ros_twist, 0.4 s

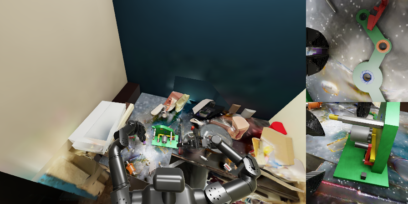R 417 -177 96, 17 68 -71, 6 -72 -69, 69. L 528 174 19, -13 -12 -98, 68 -73 0, 11. Camera -75 76 1192, 70 -1 -71, -2 -100 0

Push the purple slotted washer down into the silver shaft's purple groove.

right_twist: {linear: {x: 0.000, y: 0.000, z: 0.000}, angular: {x: 0.00, y: 0.00, z: 0.00}}
right_gripper: {position: 0.070}
left_twist: {linear: {x: -0.002, y: -0.001, z: 0.023}, angular: {x: 0.00, y: 0.00, z: 0.00}}
left_gripper: {position: 0.000}
